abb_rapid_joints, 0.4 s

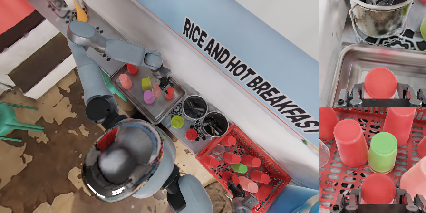R joints -39 -34 -57 123 84 -1 -5, 214 -497 105, 47 5 -88, 10 -99 -1, 51. L joints 149 22 -84 -114 -47 27 35, 364 157 99, 5 -47 -88, -99 -11 1, 52. Camera 67 -34 1142, 16 16 -98, 69 -73 -1
T_ROB_R: MoveAbsJ [-39.1,-33.9,-57.4,123.0,83.9,-1.3,-4.8], vmax, fine, tool0;
T_ROB_R: g_MoveTo 51.3;
T_ROB_L: MoveAbsJ [149.2,21.8,-84.3,-113.7,-47.1,27.2,35.2], vmax, fine, tool0;
T_ROB_L: g_MoveTo 52.1;

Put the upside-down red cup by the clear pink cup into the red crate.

T_ROB_R: MoveAbsJ [-39.3,-33.8,-57.5,122.7,83.8,-1.2,-4.6], vmax, fine, tool0;
T_ROB_R: g_MoveTo 49.8;
T_ROB_L: MoveAbsJ [148.9,21.9,-83.9,-113.7,-47.2,27.1,35.1], vmax, fine, tool0;
T_ROB_L: g_MoveTo 48.1;
